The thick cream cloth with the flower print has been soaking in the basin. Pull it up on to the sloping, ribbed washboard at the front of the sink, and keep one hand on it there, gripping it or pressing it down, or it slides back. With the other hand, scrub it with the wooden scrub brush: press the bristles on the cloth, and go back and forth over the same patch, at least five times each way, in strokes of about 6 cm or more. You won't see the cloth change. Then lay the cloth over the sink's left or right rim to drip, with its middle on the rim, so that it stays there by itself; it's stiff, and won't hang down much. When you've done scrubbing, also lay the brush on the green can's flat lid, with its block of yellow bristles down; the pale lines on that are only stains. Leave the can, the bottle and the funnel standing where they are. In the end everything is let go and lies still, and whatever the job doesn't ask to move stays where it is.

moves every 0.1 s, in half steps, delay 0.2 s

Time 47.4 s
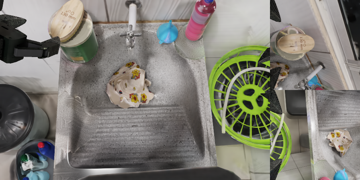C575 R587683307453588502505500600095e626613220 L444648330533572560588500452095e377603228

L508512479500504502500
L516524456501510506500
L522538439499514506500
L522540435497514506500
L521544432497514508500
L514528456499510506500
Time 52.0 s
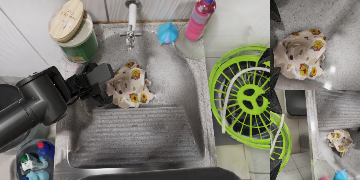C575 R587683306453588502505500600095e626613220 L476730318540585533539516409095e403634241

L507522505496506502500
L511538509492508503500
L509544509492508503500
L507530509494506503500
L505526510
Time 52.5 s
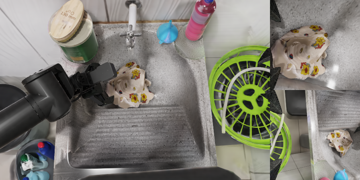C575 R587683306453588502505500600095e626613220 L478736319541587526534513407095e407635244

L507524511
L507524507
L502514504
L502512504
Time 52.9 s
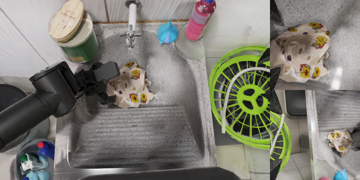C575 R587683306453588502505500600095e626613220 L480741321541588525533512406095e412636246

L503512506
L505514506
L505514508
L505514506
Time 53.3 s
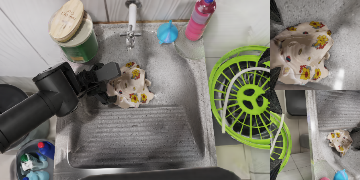C575 R587683306453588502505500600095e626613220 L480744321541588525533511406095e414637247

L502510504
L500506502500500500460
L500502502502500500460
L500500502500500500460
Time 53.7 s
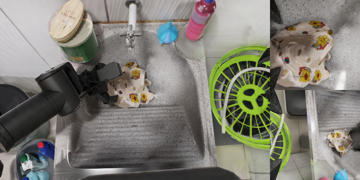C575 R587683306453588502505500600095e626613220 L481746322541588525533511406092e416638248

L502500500500500500460
L500500500500500500460
L500502500500500500460
L498502498500498500460
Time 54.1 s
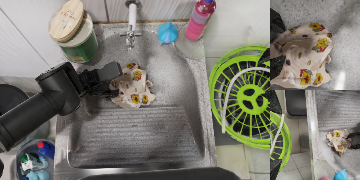C575 R587683306453588502505500600095e626613220 L482745323541588525532512406044e417638248

L490504499500498502465
L490506499500498502467
L488508497498498502469
L488508497498498502469
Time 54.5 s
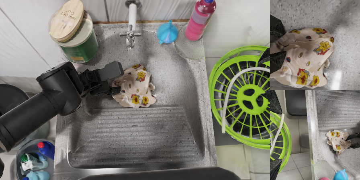C575 R587683306453588502505500600095e626613220 L483744323542587525532512406031e417638248

L488508497498498502470
L488508499
L486508499
L486508499
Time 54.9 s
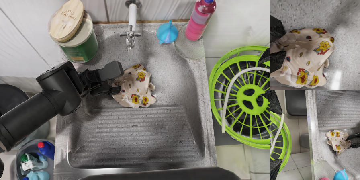C575 R587683306453588502505500600095e626613220 L483744323543587525532511406030e417638248

L488508499
L488508499
L486508499
L486508497
L486508497
L486508499
L486496499500500502490
L486486497500500500490
L486470499500502496490
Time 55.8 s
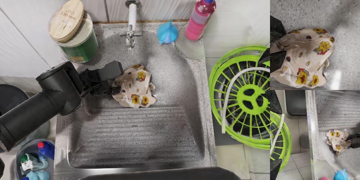C575 R587683306453588502505500600095e626613220 L483744323543587525532511406030e416638248

L488458501499502492473
L490452503501502492476
L496448504501504492477
L500466504501502494477
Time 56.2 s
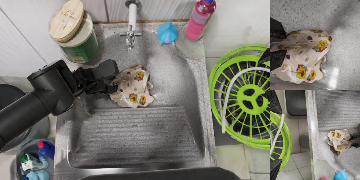C575 R587683306453588502505500600095e626613220 L480737322546585524531510405024e411636247

L499484506
L500496502
hold
hold
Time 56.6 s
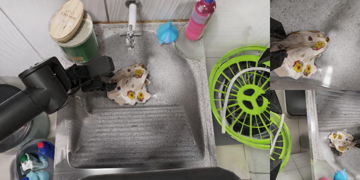C575 R587683306453588502505500600095e626613220 L480733322549584524530509405024e408634246

hold
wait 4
L500482496498500496490
L499462492497500492490
L495436490497502490490
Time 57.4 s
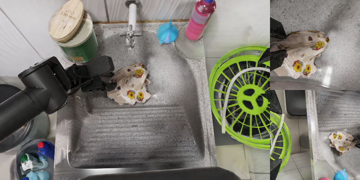C575 R587683306453588502505500600095e626613220 L481732322550583523531508405024e406633245

L494420484497502486490
L490412483498500484490
L484414482498500484490
L473420471493502489490
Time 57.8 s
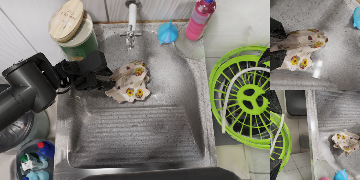C575 R587683306453588502505500600095e626613220 L480717319558579521531503405024e398628242

L466422465491502493490
L456428460490502499490
L449432455488502501490
L439440456488502501490
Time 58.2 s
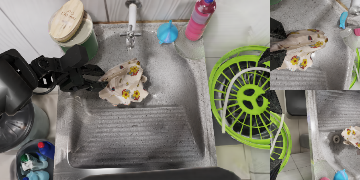C575 R587683306453588502505500600095e626613220 L474704313563576516530496405024e389621237

L431444459488502501490
L428460467486502505490
L429474475487502507490
L444480484488502505490
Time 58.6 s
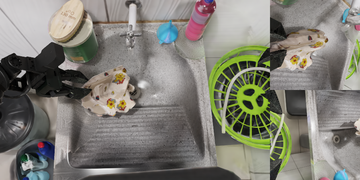C575 R587683306453588502505500600095e626613220 L460692302562578506528485405024e380609231

L438490488488502505490
L429496493487502507490
L431500497487502507490
L436508498487502507490
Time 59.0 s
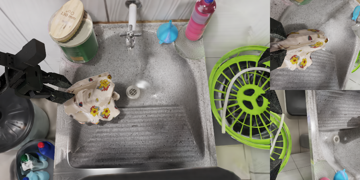C575 R587683306453588502505500600095e626613220 L448689298559581497527477406024e378604230

L429516497485502508490
L444514500489500507490
L456520502492500505490
L464524502492500503490e508520503
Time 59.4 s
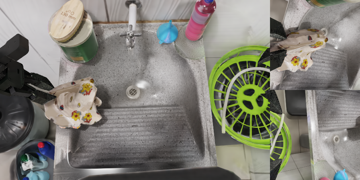C575 R587683306453588502505500600095e626613220 L435692297555583488527469409024e378604230

L464526502494500503490e508520503
L482516500
L486514499496500500490
L486516499
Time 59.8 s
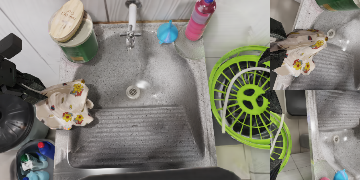C575 R587683306453588502505500600095e626613220 L429695297553583485527467409024e379606231

L484516500496500502490
L484514500
L488512501
L488512501496500500490
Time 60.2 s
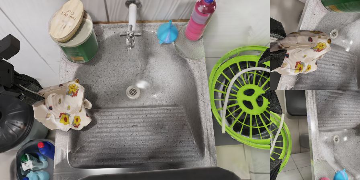C575 R587683306453588502505500600095e626613220 L427698297553583483526465410024e380607232

L488512501
L490512503
L492506501
L496504500
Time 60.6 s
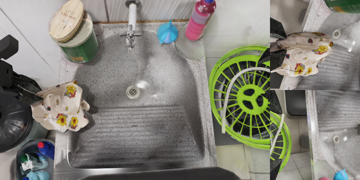C575 R587683306453588502505500600095e626613220 L425700297553583482526464411024e380608233

L498502500
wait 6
L498506500
L494512499
L494512499
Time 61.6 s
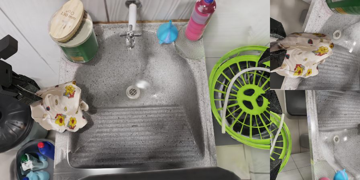C575 R587683306453588502505500600095e626613220 L424701297553583482526464411023e381609233

L496508498498500502514
L500504498498500502506
L500502502500500500511
L500498504500500500505
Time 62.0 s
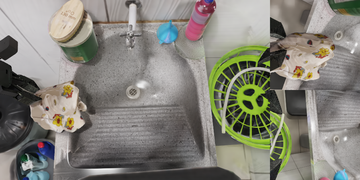C575 R587683306453588502505500600095e626613220 L423702297552583481527463411030e381609234

L500498504500500500511
L501498506500500500509
L498500504500500500514
L499500506500500498511
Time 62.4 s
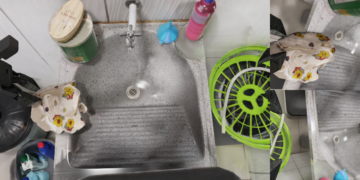C575 R587683306453588502505500600095e626613220 L423702298552583481527463411039e381610234

L501500506500500498515
L501498506502500500511
L500498504502500500507
hold
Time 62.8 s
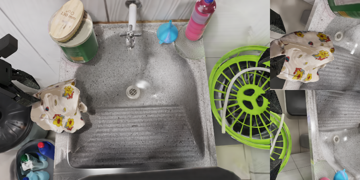C575 R587683306453588502505500600095e626613220 L423702299552583481527463411054e382610235

hold
hold
L498492502
L496486504
L495476507
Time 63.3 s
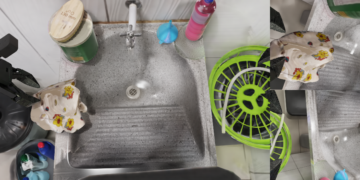C575 R587683306453588502505500600095e626613220 L423702299552583481527463411057e382610235

L495470509
L489462509500500500507
L485456508500500500507
L471444509500500500521
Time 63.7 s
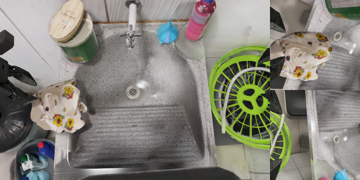C575 R587683306453588502505500600095e626613220 L421697300552583481526463411058e381607234

L462434506502500500518
L459430508502498500528
L458428506502500500520
L477456506502500500514
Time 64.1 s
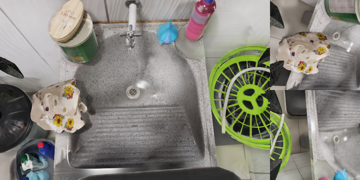C575 R587683306453588502505500600095e626613220 L415687300552583481527463411077e379603233

L492484505502500502506
hold
hold
hold
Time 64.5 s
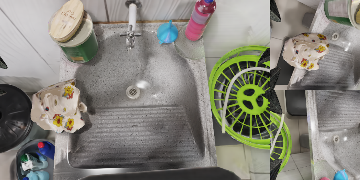C575 R587683306453588502505500600095e626613220 L411680301552583481527464411095e377600232

hold
hold
hold
hold
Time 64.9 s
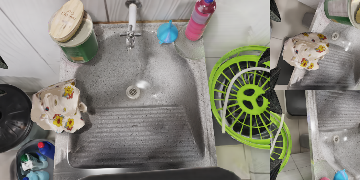C575 R587683306453588502505500600095e626613220 L412680301552583481527464411095e377600232

hold
hold
hold
hold
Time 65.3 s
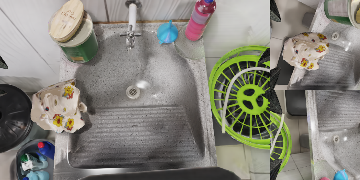C575 R587683306453588502505500600095e626613220 L412680301552583481527464411095e377600232

hold
hold
hold
hold
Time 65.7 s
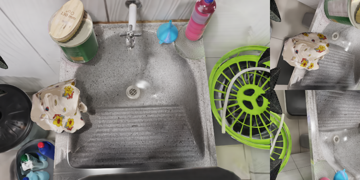C575 R587683306453588502505500600095e626613220 L412680301552583481527464411095e377600232

done
